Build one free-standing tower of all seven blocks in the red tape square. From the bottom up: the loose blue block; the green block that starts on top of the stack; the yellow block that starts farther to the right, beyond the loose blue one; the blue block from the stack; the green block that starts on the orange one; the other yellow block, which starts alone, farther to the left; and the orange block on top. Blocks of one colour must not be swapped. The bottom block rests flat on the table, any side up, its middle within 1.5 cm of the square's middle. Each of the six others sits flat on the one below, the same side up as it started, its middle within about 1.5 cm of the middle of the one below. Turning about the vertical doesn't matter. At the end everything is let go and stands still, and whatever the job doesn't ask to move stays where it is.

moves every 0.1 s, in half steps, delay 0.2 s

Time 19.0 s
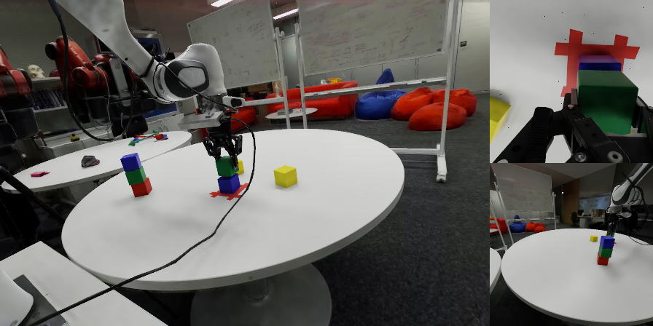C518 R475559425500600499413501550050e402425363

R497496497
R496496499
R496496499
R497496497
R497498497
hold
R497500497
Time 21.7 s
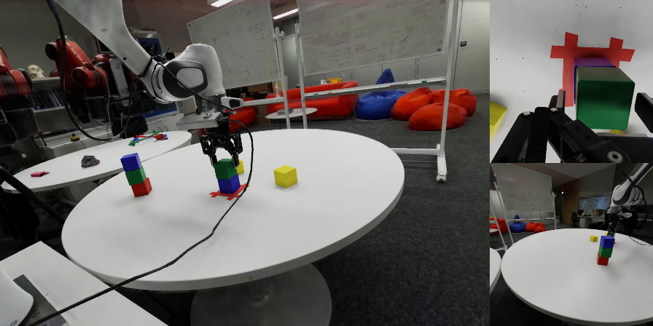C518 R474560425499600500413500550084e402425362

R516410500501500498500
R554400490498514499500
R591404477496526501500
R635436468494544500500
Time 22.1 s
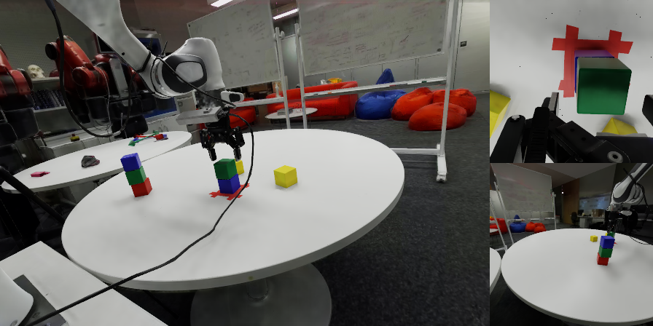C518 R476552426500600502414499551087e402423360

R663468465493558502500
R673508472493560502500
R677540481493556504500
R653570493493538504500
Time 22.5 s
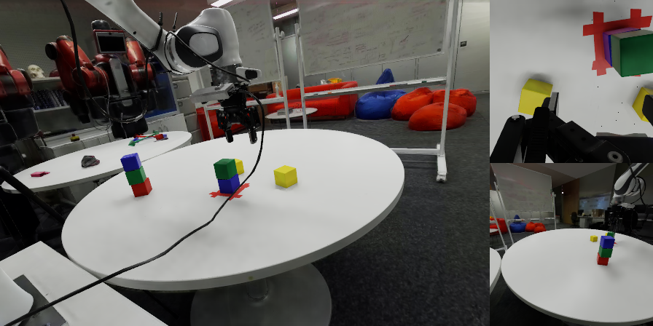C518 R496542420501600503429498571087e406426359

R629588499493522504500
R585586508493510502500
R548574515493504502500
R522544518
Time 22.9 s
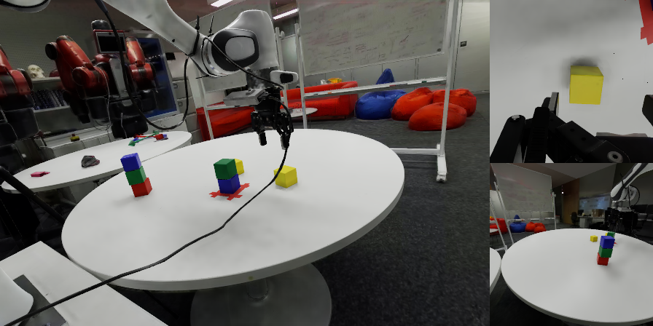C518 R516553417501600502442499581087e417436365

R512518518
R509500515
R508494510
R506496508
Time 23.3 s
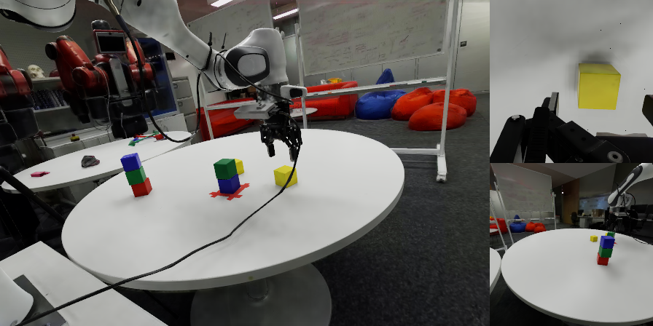C518 R518559418501600500442500581087e421442368

R503498505
hold
R501504498
R501504498
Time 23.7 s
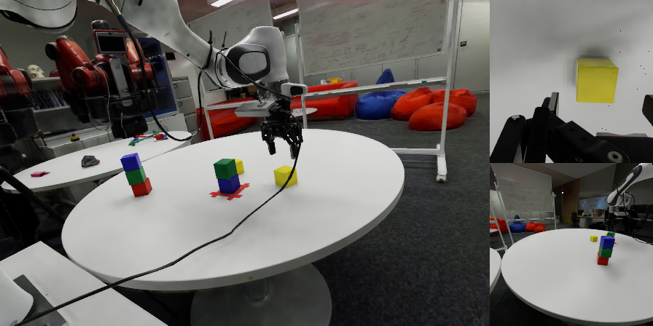C518 R519558419501600500442500581087e421442369

hold
hold
hold
hold
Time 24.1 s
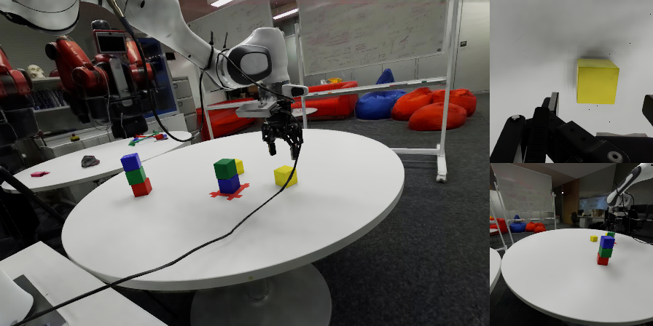C518 R519558419500600500442500582087e422443369

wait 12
R498516499
R498532499
R498560501
R498584501
R500584506
R504576507
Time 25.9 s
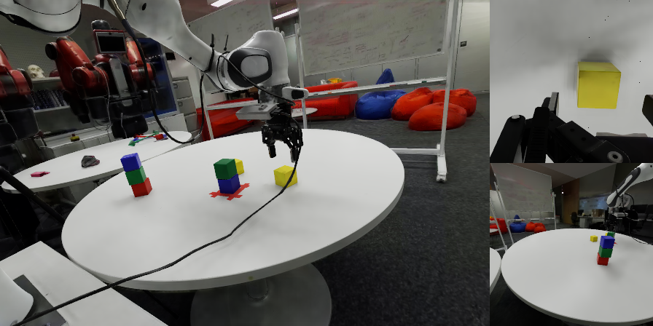C518 R518563418499600498442501581087e422445370

R508554508
R510536511505500497500
R511520511507500498500
R511512513507500498500
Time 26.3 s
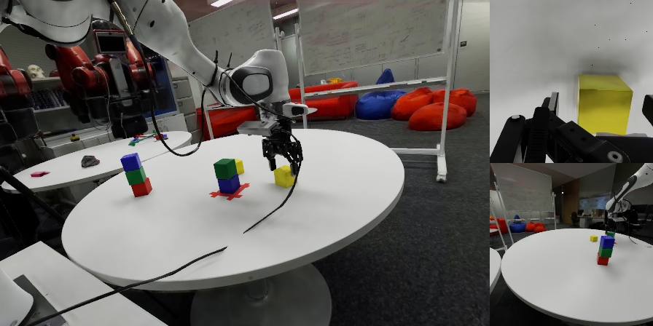C518 R517571418499600497442502581087e424449372

R511510513507500498500
R511510513507500498500
R511510513505498497460
R511510513505498497460
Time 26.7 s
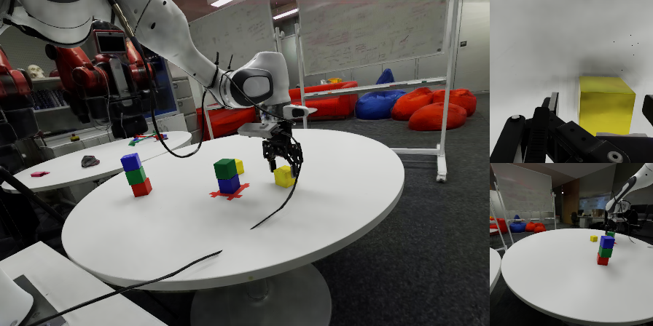C518 R517572418498600497442501582087e424449372

R510510511505498497460
R507510506502498499460
R505508503502498499460
R504504501500498500460
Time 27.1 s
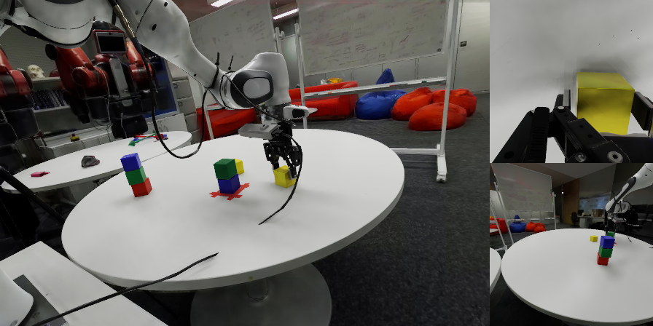C518 R518573419500600499443500582055e425450372

R502486501500498500460
R500472500500498500460
R490440499500496500460
R478410498500492500490
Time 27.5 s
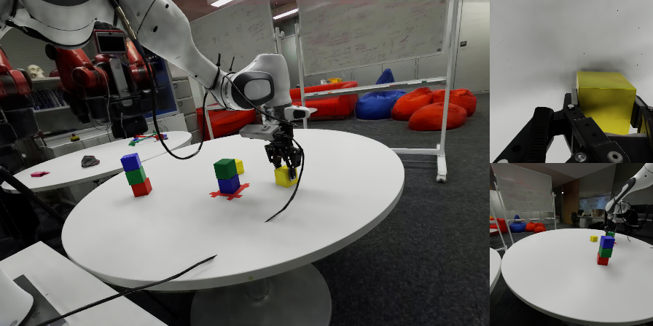C518 R519573420500600500442500581050e425449371

R445380498499480502490
R412358495497468503490
R367356494495454505490
R333362491493444504490
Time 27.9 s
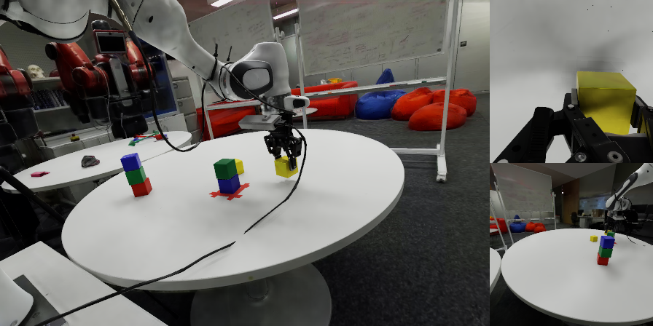C518 R518561423502600503436499577050e421444369

R306384490493444504490
R291402486493450504490
R300440480495466505490
R317470474495478503490
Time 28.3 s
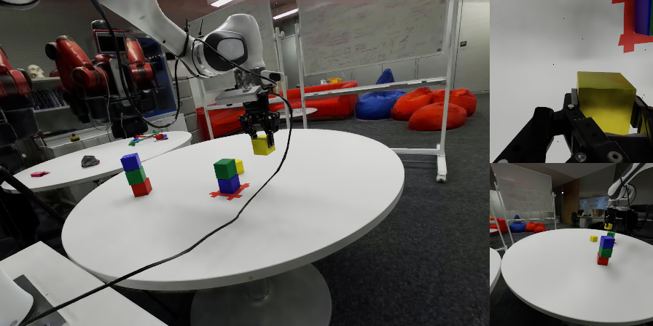C518 R499544428501600502418500557050e410430363

R368508467496490501490
R414532465
R451536466
R473530470
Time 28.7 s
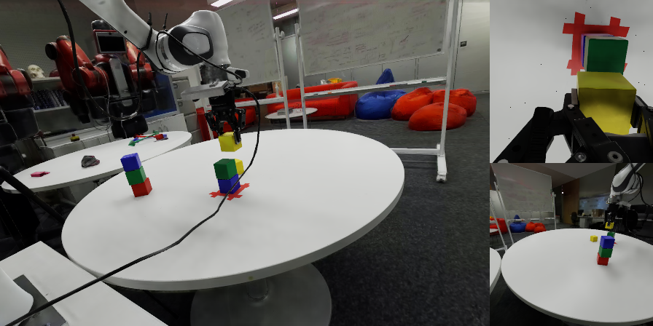C518 R478543428498600502413498549050e401422357

R483514477
R488504482
R489498487
R489498487
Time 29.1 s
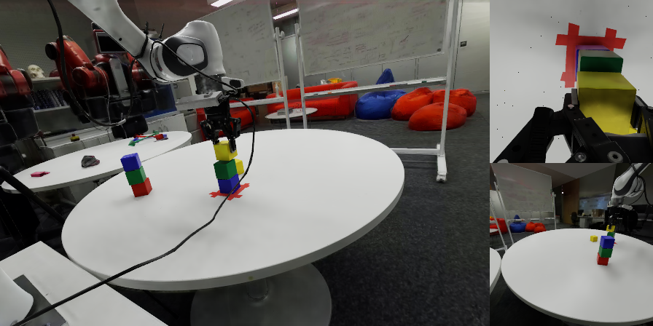C518 R476547426499600501413498549050e401421356

R489498487
R489496487
R489494489
R492492492
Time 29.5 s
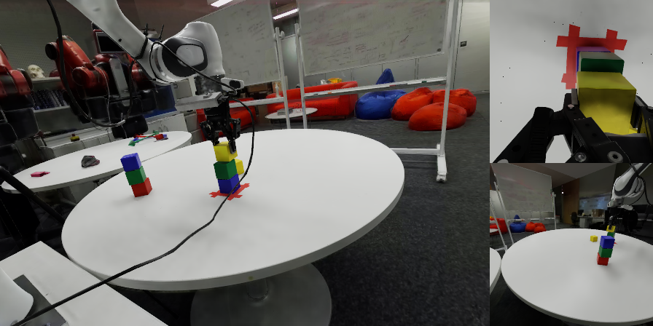C518 R476547426499600500413499549050e400421356

R495490495
R499492496
R501496496
hold
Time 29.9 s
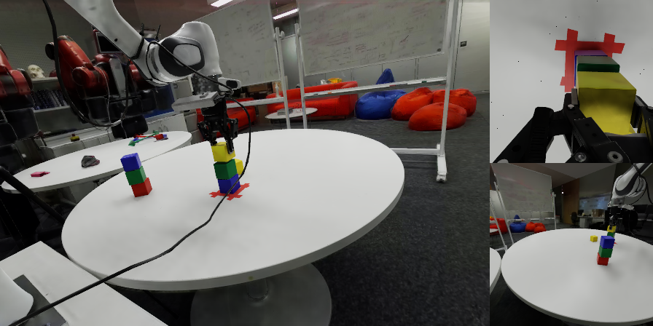C518 R474546425500600500413500550050e399420355

hold
R501504502
R501502502
R501502502
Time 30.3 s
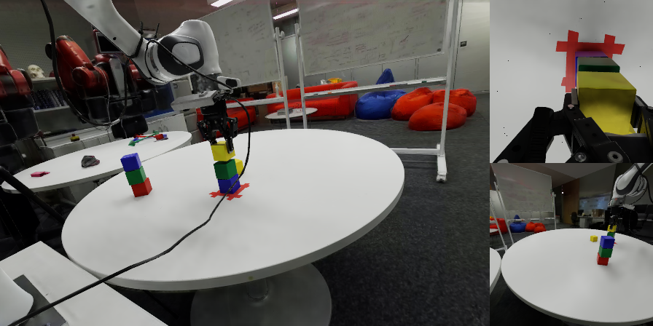C518 R474546424500600500413500550050e399420355

R503502503
R504502501
R504502501
R504502501
R503502503
R503502503
R503502503
R503502503
R503502503
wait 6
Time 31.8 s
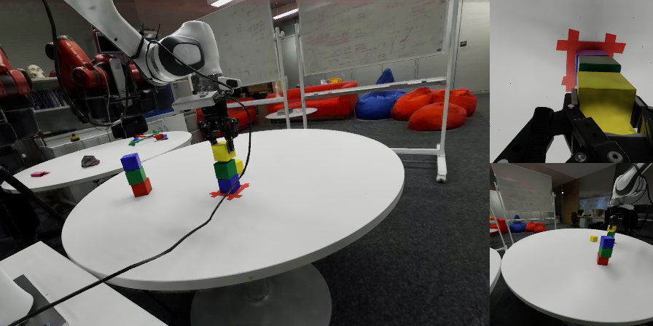C518 R475546425500600500413500550050e399420355

hold
R493504494
R488508491
R488510491
R490514491
R491512494
R491508495
R493506496502498501537
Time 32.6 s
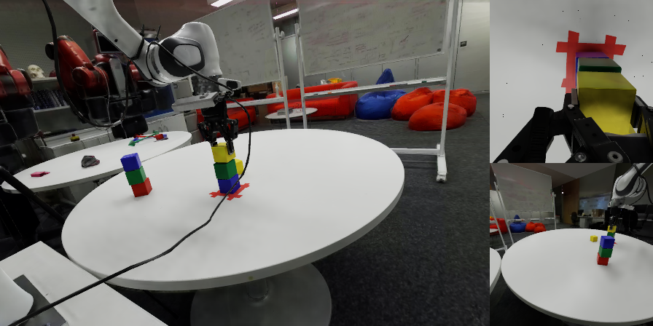C518 R475548424500600499413500550050e399420356

R493504496502498499537
R493504496502498499537
R493504496502498499530
R493484496502498501521
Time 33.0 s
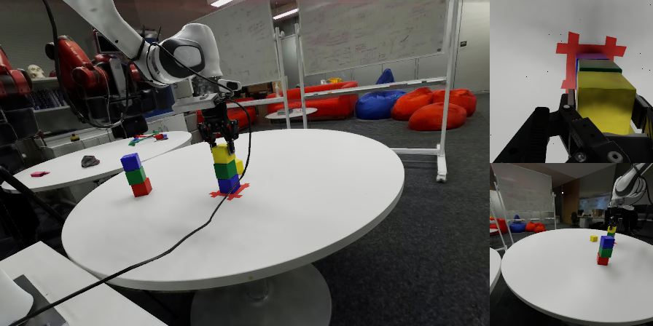C518 R475548424500600499413500550065e400421356

R492462498502500501512
R487428501
R482402499
R440392507499492502500
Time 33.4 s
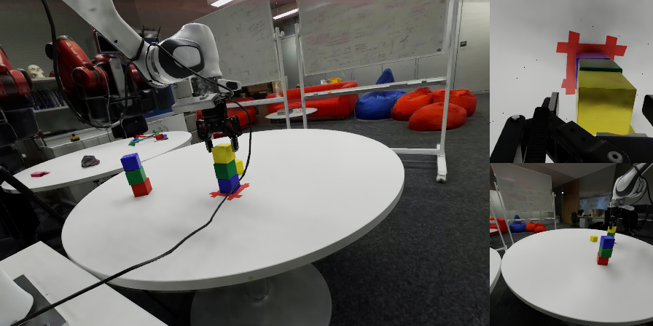C518 R475546424501600500413500549087e398419354

R405394516498486501500
R363410526498472501500
R335428529496462501500
R321446527496450501500
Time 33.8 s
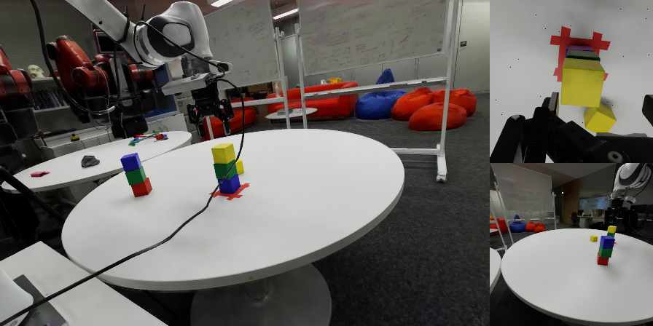C518 R466532428500600502409500542087e393415347

R320456524496442501500
R323466521496438501500
R327472520498436499500
R329480521498440499500
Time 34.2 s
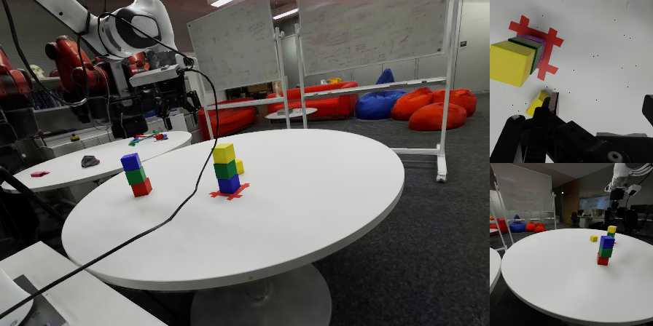C518 R439525436500600501401500515087e385412340

R331486521496446499500
R332498524496460499500
R336506525496472499500
R358526522496484499500
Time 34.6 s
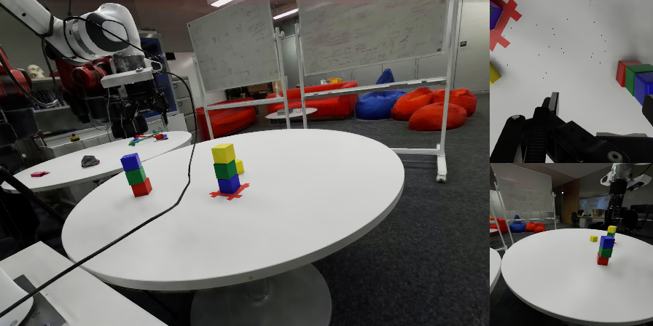C518 R413524442500600501401500486087e380410337

R381542520
R426550513
R464556511
R492542508
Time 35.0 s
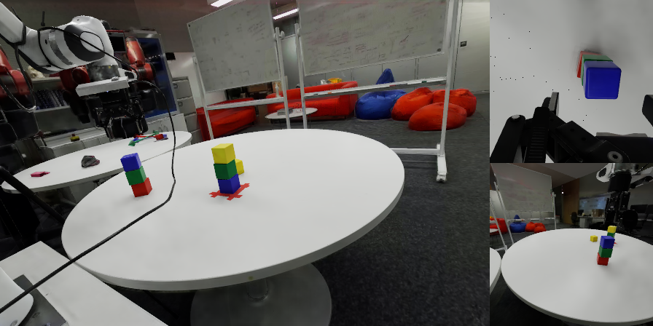C518 R392528445500600500403500477087e377411338

R502526507501506498500
R503510505501506498500
R503502505501506498500
R503498503
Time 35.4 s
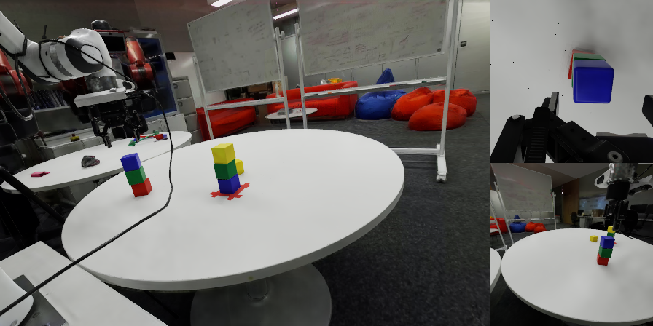C518 R390533446499600499403499477087e377411341

R503498503
R503498503
hold
hold
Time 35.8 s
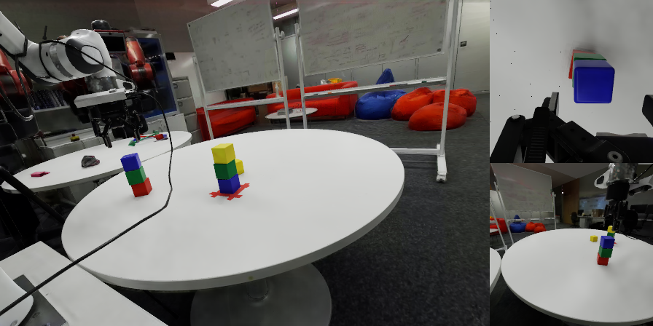C518 R391533446500600499402500479087e377411342

hold
hold
R499516502502498501500
R501534502502496501500
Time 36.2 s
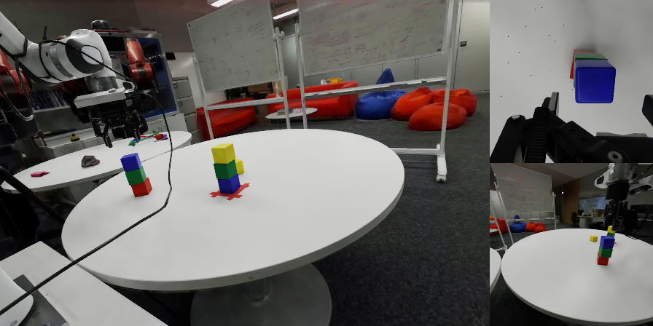C518 R391533446500600499402500480087e378411342

R502562499500494500500
R502584494498492501500
R502582494498492501500
R501570496499492502500
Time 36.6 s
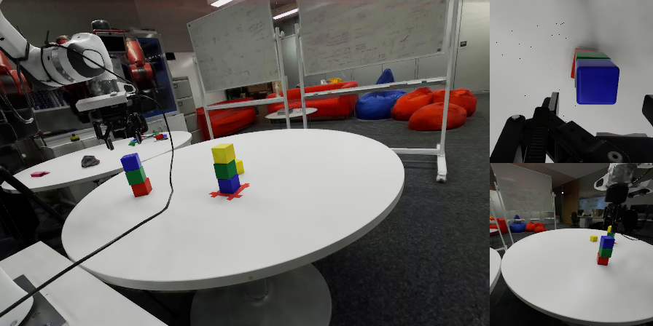C518 R391538447501600500402501479087e378412345

R502546499500494500500
R503530497500494500500
R503516497
R501508496
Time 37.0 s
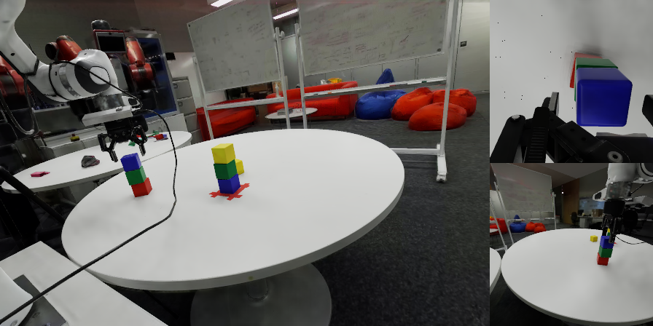C518 R391547447500600500402500478087e379414350

R501506496
R502504494
R502504494499496502460
R502504494499496502460
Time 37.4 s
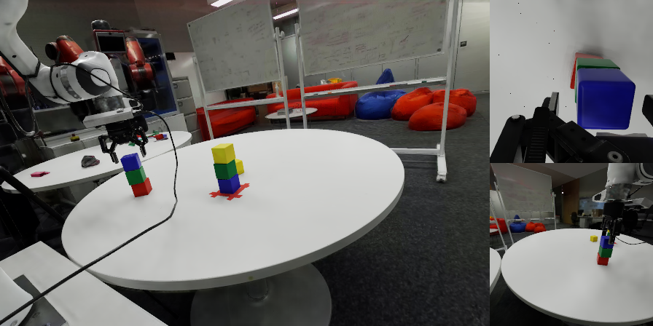C518 R391547447501600500402501478087e379414350

R502504494499496502460
R501504496499498502460
R501502498499498502460
R500502500499500502460
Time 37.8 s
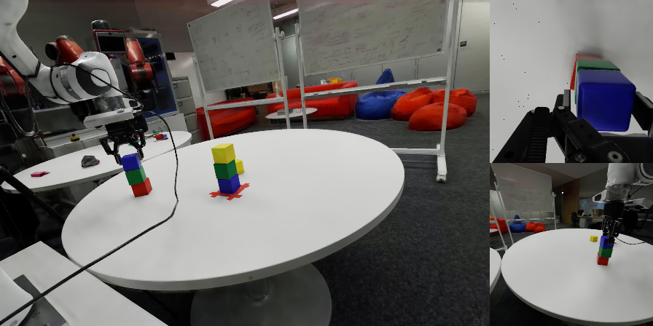C518 R391548446501600500403500476055e379414350

R500486500499500502460
R500470500499502502460
R522444494500504500460
R542420488500508500490
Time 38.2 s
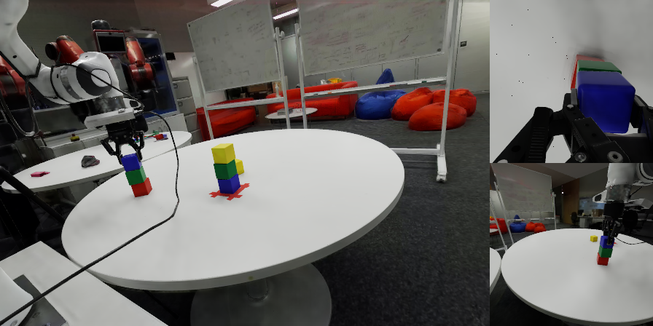C518 R392548446500600500403500476050e379414349

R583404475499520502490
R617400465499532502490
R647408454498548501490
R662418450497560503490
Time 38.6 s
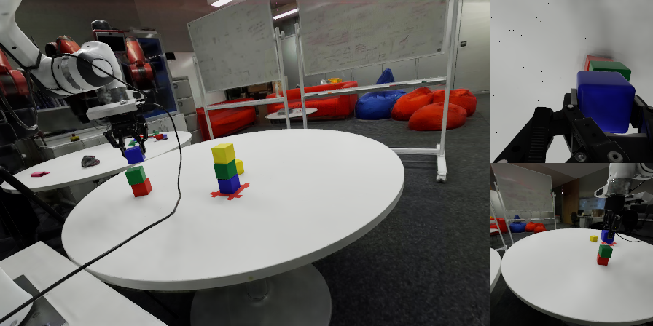C518 R402539445501600501401501483050e380412344

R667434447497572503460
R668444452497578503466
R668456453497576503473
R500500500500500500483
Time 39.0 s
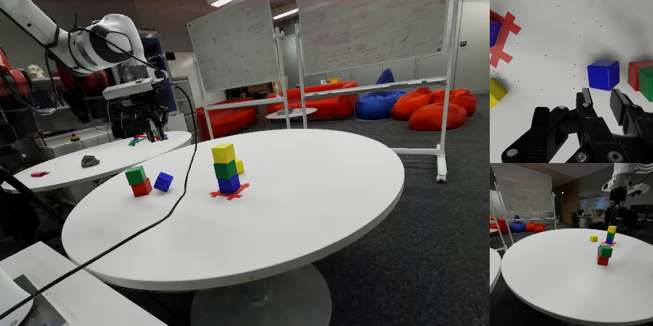C518 R429529437501600502401501514017e382411338

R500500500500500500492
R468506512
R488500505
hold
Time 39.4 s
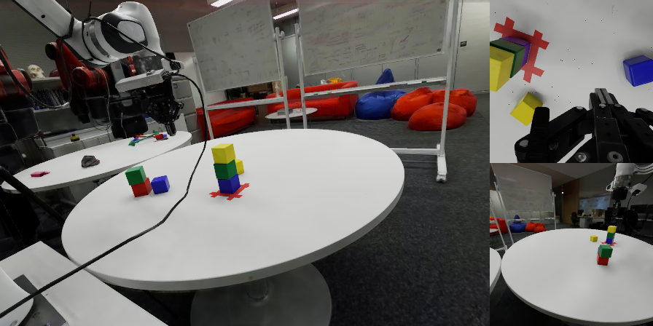C518 R435528434502600502402501520000e384411338

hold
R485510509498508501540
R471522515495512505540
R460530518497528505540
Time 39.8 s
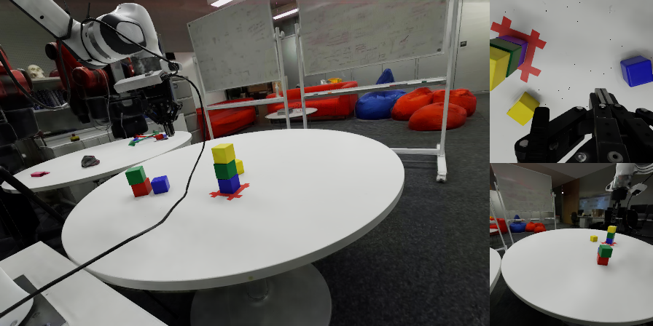C518 R435528434502600502402501521002e384411338

R452534525497544503540
R454532525498562501540
R456530524499574502540
R461526521500582500540
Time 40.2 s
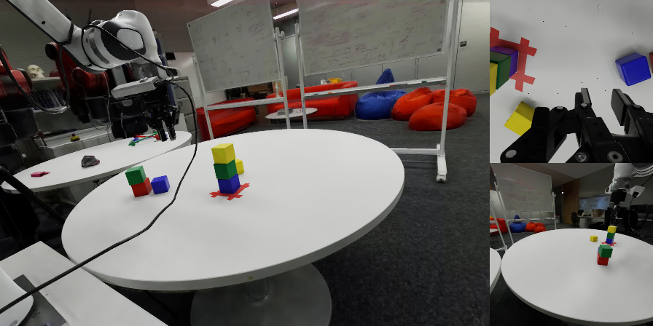C518 R431532436500600500407500538038e384412341

R464524519500586500539
R464524517500588500530
R464524517499588502521
R464526517499588502512
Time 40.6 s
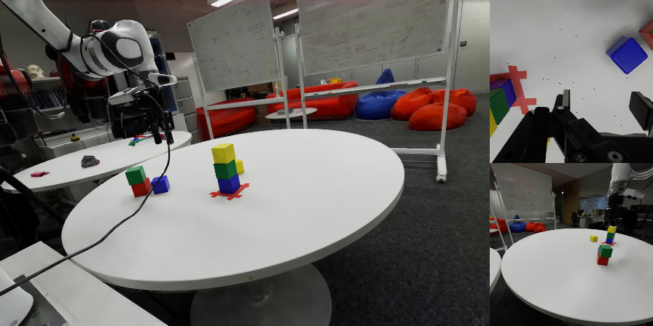C518 R426536438500600500430500572074e384412344

R462528517499588502500
R451542522500582500500
R437556527500578500500
R428580530499554502500
